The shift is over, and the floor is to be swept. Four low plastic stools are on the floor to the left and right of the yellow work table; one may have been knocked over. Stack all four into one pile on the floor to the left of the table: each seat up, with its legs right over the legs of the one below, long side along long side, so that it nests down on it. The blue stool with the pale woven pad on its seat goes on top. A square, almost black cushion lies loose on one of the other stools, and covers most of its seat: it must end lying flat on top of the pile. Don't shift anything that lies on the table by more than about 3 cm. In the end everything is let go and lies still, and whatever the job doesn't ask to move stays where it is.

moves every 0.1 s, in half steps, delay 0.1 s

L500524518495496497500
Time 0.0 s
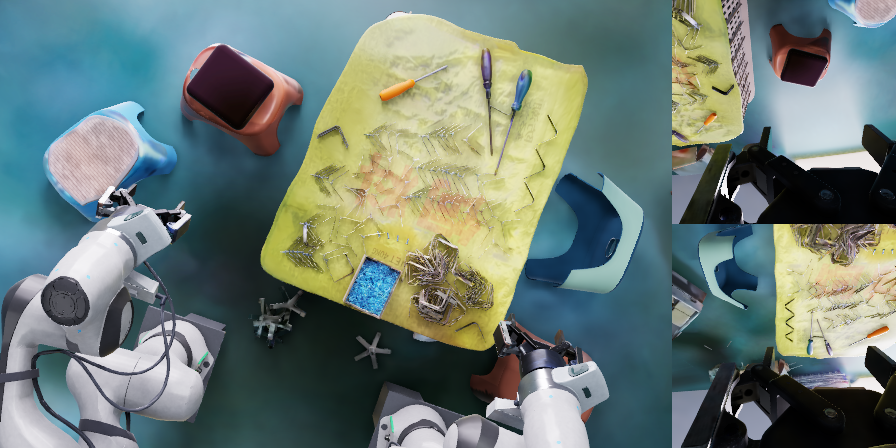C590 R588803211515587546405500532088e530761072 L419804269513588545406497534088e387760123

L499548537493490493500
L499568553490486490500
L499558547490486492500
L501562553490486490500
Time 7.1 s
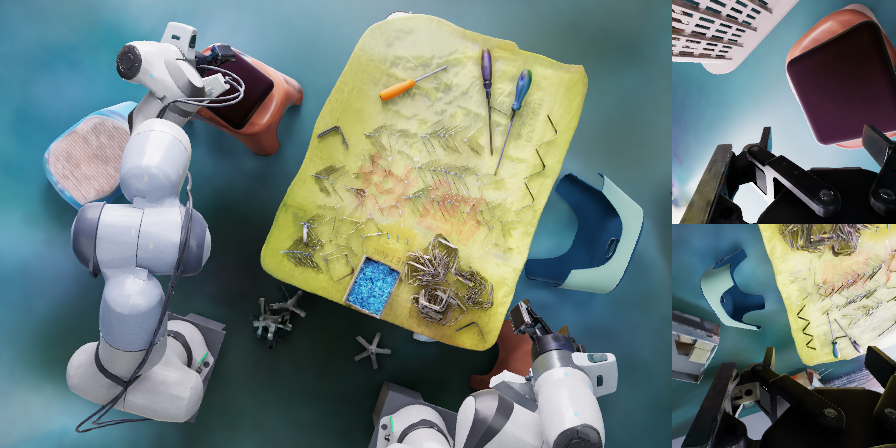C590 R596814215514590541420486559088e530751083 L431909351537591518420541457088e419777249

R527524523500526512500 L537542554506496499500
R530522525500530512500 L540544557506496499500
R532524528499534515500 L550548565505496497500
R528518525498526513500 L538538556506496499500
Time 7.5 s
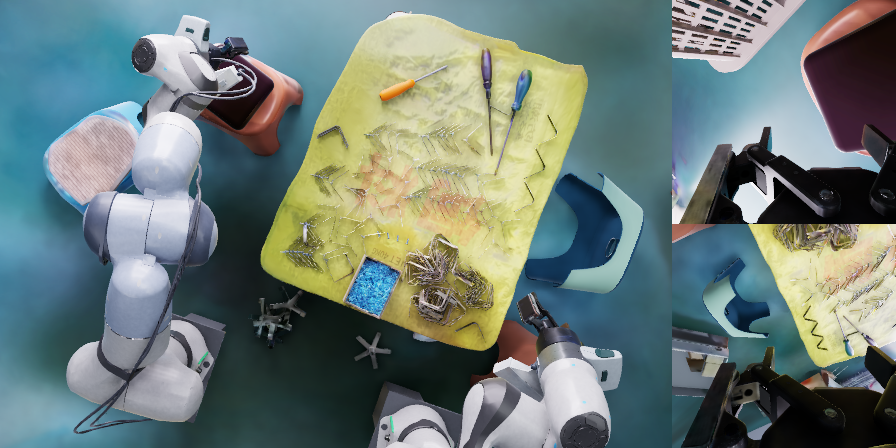C590 R599819216513591539430481569088e531748089 L438915358539590519421544457088e421785253

R530520527498526513500 L540542557506496499500
R534522528500530512500 L543544561506498499500
R537526529501534514500 L552548567505498497500
R530520525500526512500 L540540555
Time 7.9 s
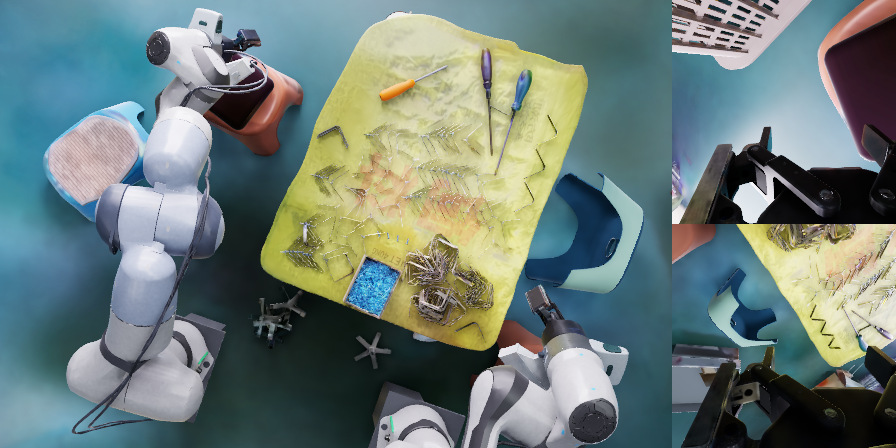C590 R602822218513592537439478576088e532744094 L445920363541589521422546457088e422794256

R532522526500528512500 L542546555504498499500
R536524527500530512500 L544548556504498499500
R541528528499534515500 L553552559504500497500
R549540531500540518500 L547566552
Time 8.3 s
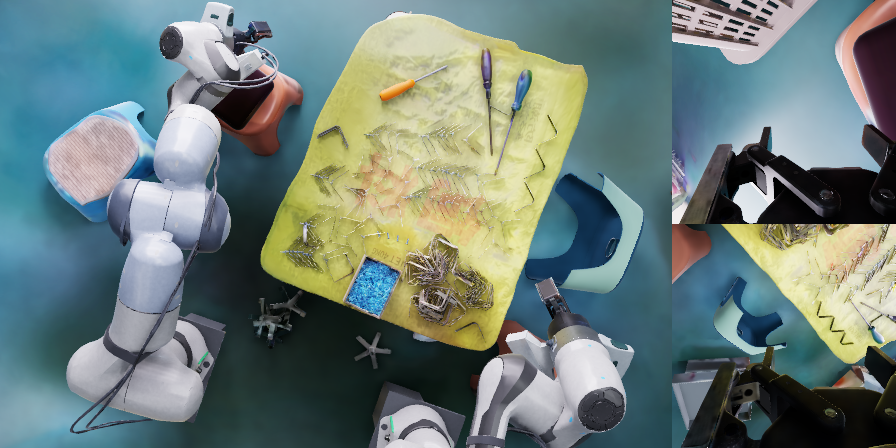C590 R606827219511593535450475583088e534741101 L451926371544587523424549457088e423806258

R556550535498546521500 L537580543
R565558538498552521500 L521586532
R569562539496554521500 L511586522503502505500
R571564539496554521500 L490566502503502505500
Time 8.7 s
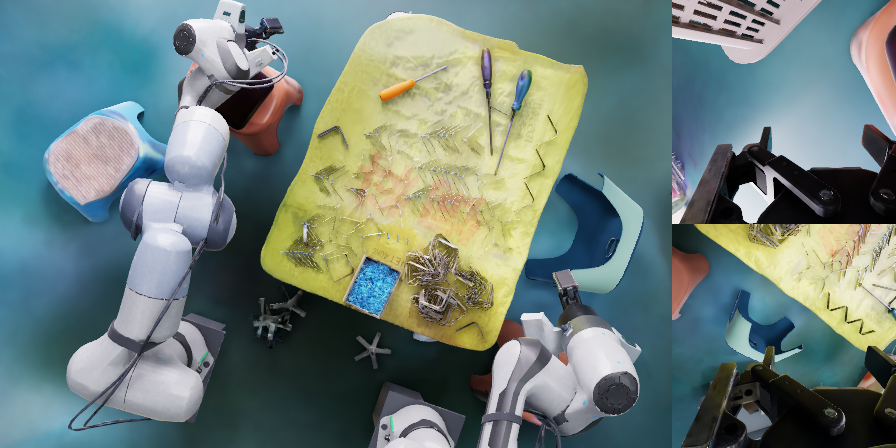C590 R614835222509594531476471593088e540737112 L457939375545586523426551457088e423823258

R573566538496554521500 L474546483503502505500
R575566538498554521500 L461520467503502505500
R577568539498554521500 L456500454503502505500
R577568537498554519500 L453490438
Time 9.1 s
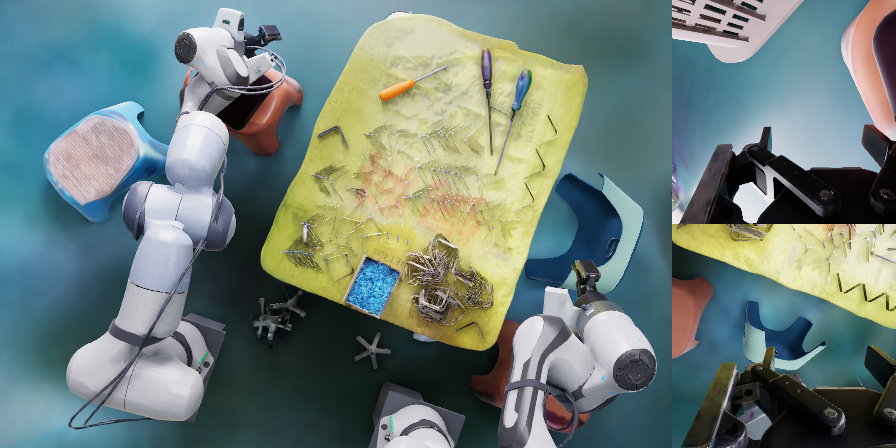C590 R622844225507596528501472596088e547735125 L454946373545586524426551457088e421828258

R579570537498554519500 L452484424499504504500
R559550531499540515500 L464484432497504505500
R561550530498538513500 L467486429497504507500
R565552530498542513500 L468486431499504506500
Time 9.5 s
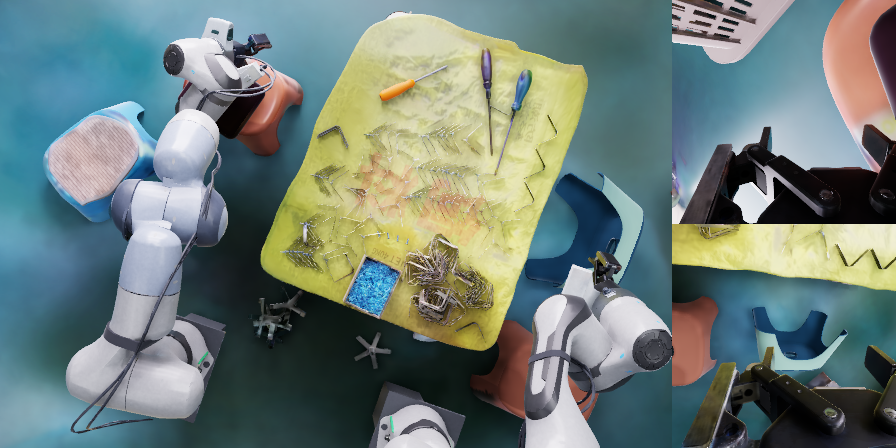C590 R632855228505597524527476593088e557735138 L447946367545586525426552457088e418819260

R554540526500536510500 L473486440499504506500
R562548524498538513500 L482468453500502502500
R568554525498542513500 L489448467502500500500
R560544522498536511500 L493448475
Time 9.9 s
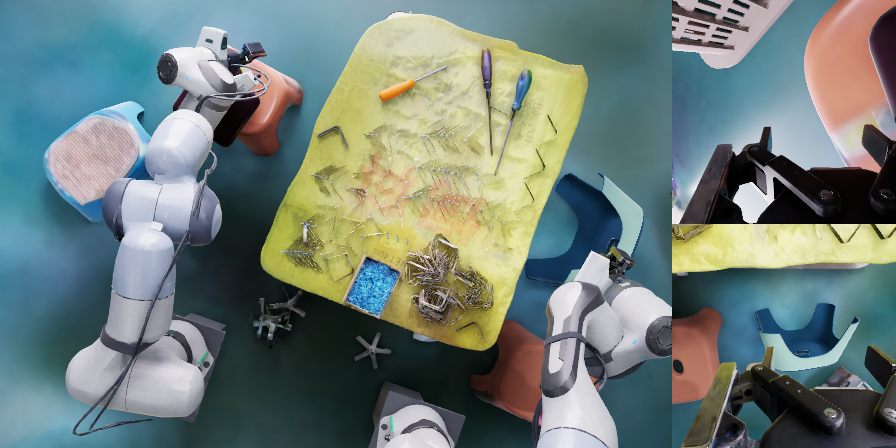C590 R638861229504598522543479588088e563737145 L445945363546585525426552457088e417813260

R564548522498536511500 L488430470505498497500
R564552522498540513500 L480416461509496492500
R557544519498536511500 L479420457509496492500
R557544517498534511500 L464436434511496492500
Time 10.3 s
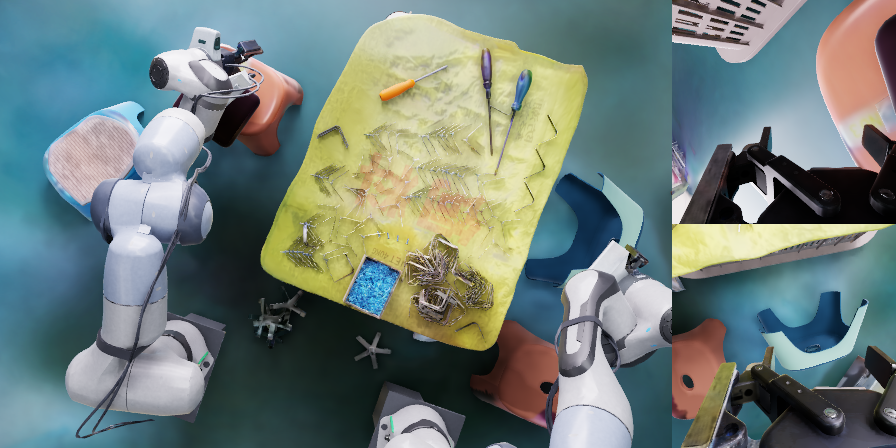C590 R647869231502598519561484578088e571741153 L443936362550581530432558456088e411805260

R555542517498534511500 L452456414510496490500
R555542517498536513500 L442472397512496489500
R544532514498528511500 L455482409507498494500
R544534514498528511500 L453480410507498494500
